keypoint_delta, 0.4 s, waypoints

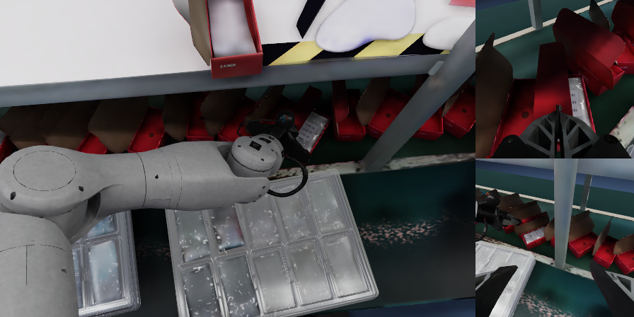R 418 524 180, -39 59 71, 89 3 46, 82. L 127 750 405, 44 61 66, 84 0 -55, 0. Camera 877, 0 92 40, 100 0 0

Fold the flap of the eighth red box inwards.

L492496504500500500500500500
